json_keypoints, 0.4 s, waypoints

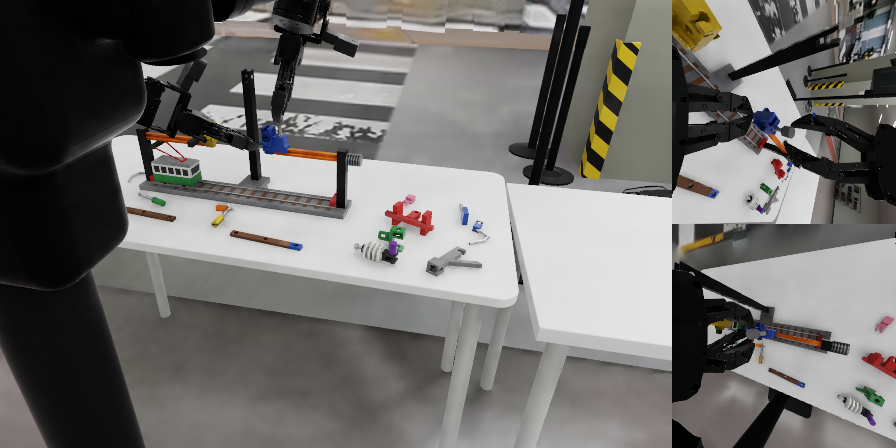R 586 -127 229, -3 25 -97, -99 -12 0, 31. L 576 -62 157, 56 -67 -49, -76 -65 1, 0. Camera -420 -484 559, 84 19 -50, 22 -98 1
{"right": {"points": [589.0, -156.5, 345.4, 611.2, -123.4, 229.3, 560.4, -129.7, 229.1]}, "left": {"points": [509.1, 17.8, 216.5, 568.5, -68.6, 157.2, 583.8, -55.6, 157.0]}}

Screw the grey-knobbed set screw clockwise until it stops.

{"right": {"points": [594.7, -156.8, 342.8, 610.8, -120.8, 226.6, 561.4, -135.2, 226.7]}, "left": {"points": [509.3, 17.7, 216.1, 568.8, -68.7, 156.8, 584.0, -55.7, 156.7]}}
